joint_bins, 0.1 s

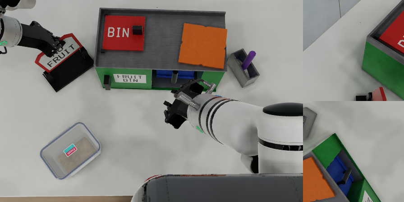R joints 60 106 51 125 35 -103 37, 296 -1 221, 44 26 -86, -80 55 -24, 21. L joints -42 -76 -58 -50 -103 57 238, 469 252 139, 31 -41 -86, -80 -60 0, 5. Camera 101 44 791, 32 -1 -95, -2 -100 0

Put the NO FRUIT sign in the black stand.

128 128 128 128 128 128 128 94 125 127 130 132 130 130 127 0
